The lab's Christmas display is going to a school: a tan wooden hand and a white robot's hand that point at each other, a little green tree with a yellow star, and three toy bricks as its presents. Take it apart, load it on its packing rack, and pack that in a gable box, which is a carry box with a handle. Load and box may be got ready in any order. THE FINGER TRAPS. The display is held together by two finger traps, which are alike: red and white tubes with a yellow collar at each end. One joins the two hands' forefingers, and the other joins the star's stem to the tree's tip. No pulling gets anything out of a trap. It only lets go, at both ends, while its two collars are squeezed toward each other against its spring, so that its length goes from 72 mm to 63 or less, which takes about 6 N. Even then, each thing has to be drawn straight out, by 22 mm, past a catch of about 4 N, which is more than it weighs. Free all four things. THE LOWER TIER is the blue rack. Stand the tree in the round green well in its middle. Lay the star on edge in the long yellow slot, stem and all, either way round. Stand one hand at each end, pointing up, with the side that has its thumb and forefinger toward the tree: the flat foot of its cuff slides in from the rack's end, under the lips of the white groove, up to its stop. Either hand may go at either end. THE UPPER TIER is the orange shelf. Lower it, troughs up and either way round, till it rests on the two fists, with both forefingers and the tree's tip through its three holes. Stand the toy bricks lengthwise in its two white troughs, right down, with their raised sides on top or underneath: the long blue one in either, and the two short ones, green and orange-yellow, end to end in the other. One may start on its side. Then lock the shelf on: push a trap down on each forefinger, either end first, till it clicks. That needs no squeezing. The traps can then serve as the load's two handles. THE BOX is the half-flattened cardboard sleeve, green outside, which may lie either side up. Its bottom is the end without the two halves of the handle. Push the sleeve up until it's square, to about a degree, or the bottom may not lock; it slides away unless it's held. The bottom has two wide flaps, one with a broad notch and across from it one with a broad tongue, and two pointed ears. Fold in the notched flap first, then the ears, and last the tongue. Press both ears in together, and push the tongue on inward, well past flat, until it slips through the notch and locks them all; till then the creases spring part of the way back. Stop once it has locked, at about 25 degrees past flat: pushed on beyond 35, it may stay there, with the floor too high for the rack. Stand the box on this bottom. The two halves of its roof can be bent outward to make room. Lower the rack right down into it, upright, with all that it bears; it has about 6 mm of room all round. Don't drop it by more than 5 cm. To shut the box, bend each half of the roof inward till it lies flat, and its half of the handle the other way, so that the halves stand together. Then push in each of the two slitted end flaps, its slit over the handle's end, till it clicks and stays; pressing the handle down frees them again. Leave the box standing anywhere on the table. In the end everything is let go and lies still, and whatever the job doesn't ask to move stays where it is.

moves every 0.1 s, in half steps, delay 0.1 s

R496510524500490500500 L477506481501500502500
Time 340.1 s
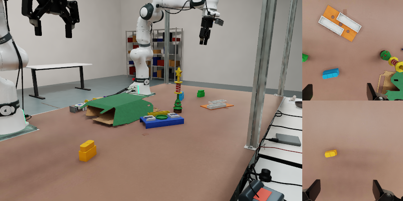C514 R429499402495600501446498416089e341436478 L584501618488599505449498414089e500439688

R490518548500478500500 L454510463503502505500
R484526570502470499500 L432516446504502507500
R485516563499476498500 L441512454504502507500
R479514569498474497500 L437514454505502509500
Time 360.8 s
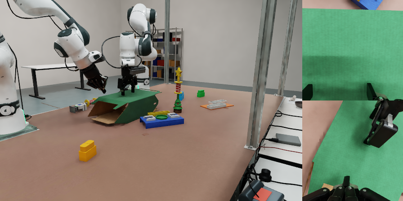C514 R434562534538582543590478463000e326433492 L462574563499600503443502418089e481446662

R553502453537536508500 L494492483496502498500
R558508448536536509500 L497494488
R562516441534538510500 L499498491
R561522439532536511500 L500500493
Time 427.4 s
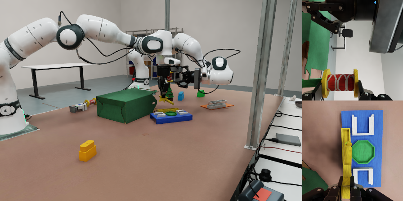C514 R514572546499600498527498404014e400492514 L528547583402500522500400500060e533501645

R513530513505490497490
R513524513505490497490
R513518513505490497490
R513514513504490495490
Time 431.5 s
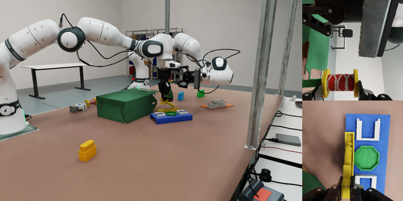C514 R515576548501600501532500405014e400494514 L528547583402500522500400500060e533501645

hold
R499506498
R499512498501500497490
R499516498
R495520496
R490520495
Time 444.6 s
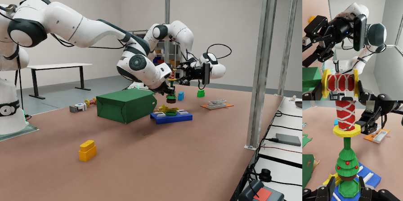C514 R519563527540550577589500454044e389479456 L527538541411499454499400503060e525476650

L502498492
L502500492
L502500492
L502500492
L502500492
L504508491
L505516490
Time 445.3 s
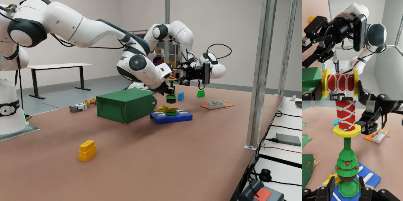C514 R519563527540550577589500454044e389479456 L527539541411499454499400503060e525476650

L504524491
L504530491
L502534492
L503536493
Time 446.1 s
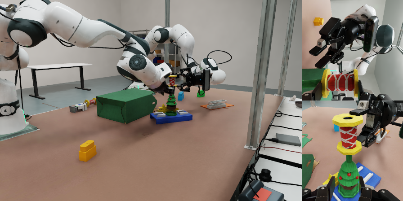C514 R519563526540550577589500454044e389479456 L528548540411499454499400503060e527482648

L502512496
L501512497
L501514497
L501518497
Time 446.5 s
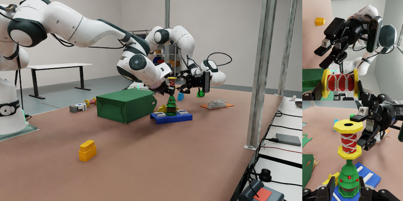C514 R519563526540550577589500454044e389479456 L528550540411499454499400504060e528483647

L501514497
L501510497
L501504497
hold
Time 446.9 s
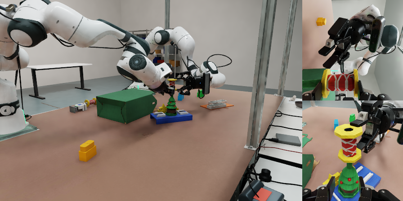C514 R519563526540550577589500454044e389479456 L528552540411499454499400504060e528485647

hold
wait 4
L497504502
L495506503
L495506503
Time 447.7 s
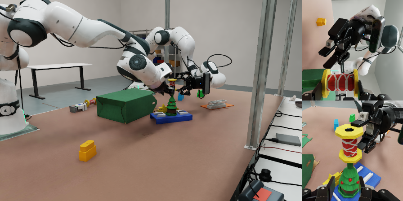C514 R519563526540550577589500454044e389479456 L528552540411499454499400504060e528485647

L495504503
L495502503
L497500502
L497500502
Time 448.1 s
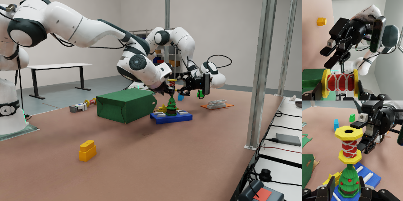C514 R519563526540550577589500454044e389479456 L528553540411499454499400504060e528485647

L497500502
L497500502
L497500502
L497500502
L497500502
L497500502
L498500504
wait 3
L501496502
L501496502
L501502502
L501508502
L501512502
L501518502
L500516500
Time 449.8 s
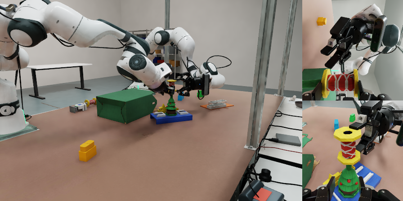C514 R519563526540551577589500454044e389479456 L527554540411498454500400504060e528485647

L502514499
L503512498
L503510498
L503510498
L503510498
L503510498
L503510498
L503510498
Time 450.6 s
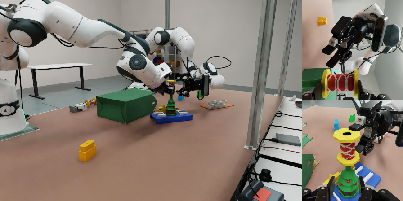C514 R519563526540551577589500454044e389479456 L527554541411498454500400504060e528485647

L503508498
L503504498
L502502496
L502500496
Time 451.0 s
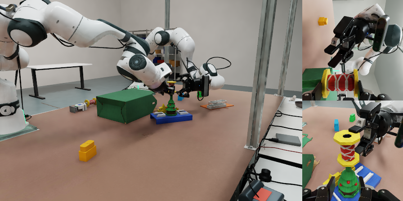C514 R519563527540551577589500454044e389479456 L527556541412499453500400504060e528486646

L502500496
R509510518503500501500 L502500496
R517522536504500500500 L502500496
R528534553506502499500 L502500496
R538544566509502495500
R549546561510504494500
R555546555510504494500
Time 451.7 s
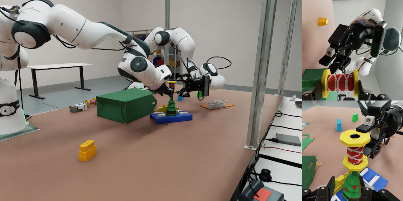C514 R519566533538550578589501455044e391481458 L527555540412499453499400504060e528486646

R553538538509504492500
R549530526506504491500
R543522513504504491500
R536518513504504491500
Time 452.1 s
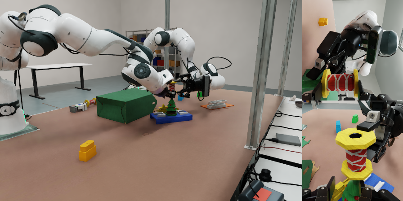C514 R522570539538548579589503455044e395487460 L527556540411499453499400504060e528487646

R531514509502504492500
R529514506502504492500
R526512505502502492500
R525512503502502492500
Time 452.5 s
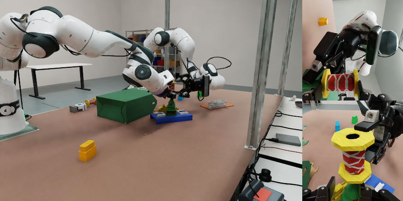C514 R523571540539547579589503454044e395488461 L527556540411499454499400504060e528487646

R525512503502502492460
R525512503502502492460
R525512503502502492460
R518514510503500493473
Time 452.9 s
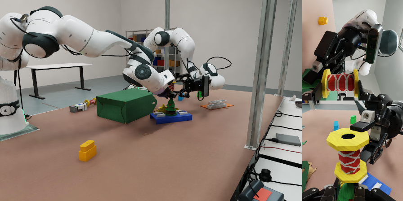C514 R524570539540547578588502453020e396489461 L527556540411499454500400504060e528487646

R510516517504500495486 L505502501
R508514516502500496486
R507514515502500496486
R507514515
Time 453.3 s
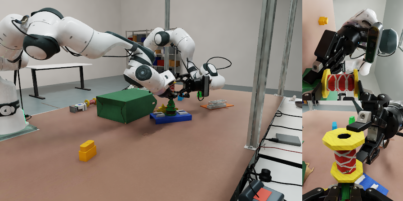C514 R525571539541546579588501453014e396490461 L527556540411499454499400503060e528486646

R507514515
R506514513
R506514513
R504518514 L502478499
R504524514 L502458499
R504524514 L501444497
R504524514 L499434498
R502524515 L498434501
R500524516 L495448503
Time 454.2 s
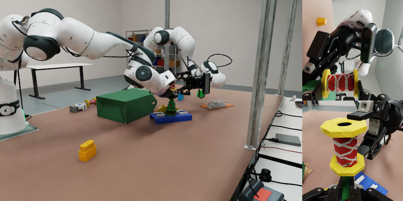C514 R526571539541546579588501453014e396490461 L528551540411499454499400504060e528485647

R502522511 L491462508
R502522508 L490474511
R502522508 L488480512
R502522508 L488478512
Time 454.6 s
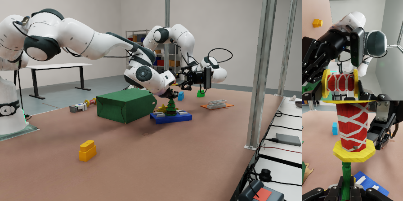C514 R526571540541546579589500454014e396491461 L529545539411500454498400505060e527481648

R502522508 L488476512
R502522508 L488474512
R502522508 L487476513
R502522508 L487482513
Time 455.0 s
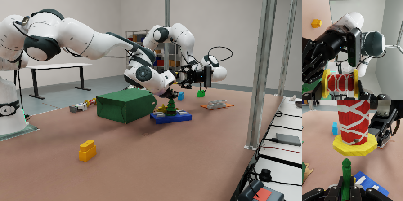C514 R526571540541546579589500454014e396491461 L529542539411500454498400505060e526480648

R502522508 L487488513
R502522508 L487492513
R502522508 L488494512
R502522508 L488494512
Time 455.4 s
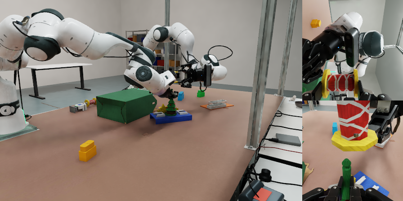C514 R526571540541546579589500454014e396491461 L529541539411500454498400505060e526479649

R502522508 L490492511
R502522508 L492492510
R502522508 L492492510
R502522508 L494494509
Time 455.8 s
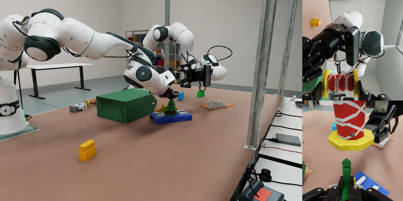C514 R526571540541546579589500454014e396491461 L528541539411499454499400504060e526479649

R502522508 L496496505
R502522508 L498498504
R502522508
R502522508
